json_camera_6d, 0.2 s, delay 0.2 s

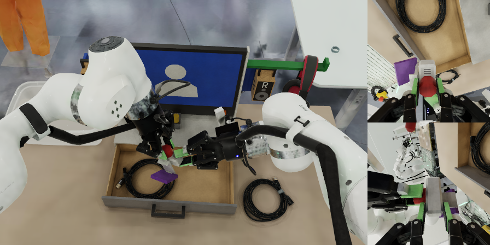R -8 94 877, -96 23 15, 27 67 69, 29. L -46 73 871, 28 65 70, 48 -73 48, 29. Camera 1009, 0 -58 -82
{"right": {"position": [-0.008, 0.094, 0.877], "rotation": [-0.059, -0.705, 0.707, 0.275, 0.669, 0.690], "gripper": 0.029}, "left": {"position": [-0.046, 0.073, 0.871], "rotation": [-0.830, -0.202, 0.519, 0.481, -0.730, 0.485], "gripper": 0.029}}

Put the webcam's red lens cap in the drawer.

{"right": {"position": [-0.008, 0.095, 0.878], "rotation": [-0.059, -0.704, 0.707, 0.275, 0.670, 0.690], "gripper": 0.000}, "left": {"position": [-0.048, 0.069, 0.867], "rotation": [-0.829, -0.200, 0.523, 0.481, -0.732, 0.483], "gripper": 0.000}}
